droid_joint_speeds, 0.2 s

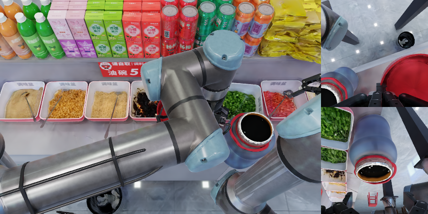R joints 37 -81 95 -57 -71 -163, 377 -483 375, -16 75 -64, -98 -20 1, 88. L joints 19 -78 79 -90 -90 -51, 310 -154 441, 0 0 -100, 34 94 1, 1. Camera 0 -36 1117, 46 0 -89, -1 -100 0

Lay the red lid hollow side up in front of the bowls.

[0.00, 0.00, 0.00, 0.00, 0.00, 0.00, 0.00, 0.08, 0.12, 0.29, -0.42, 0.00, 0.08, 1.00]
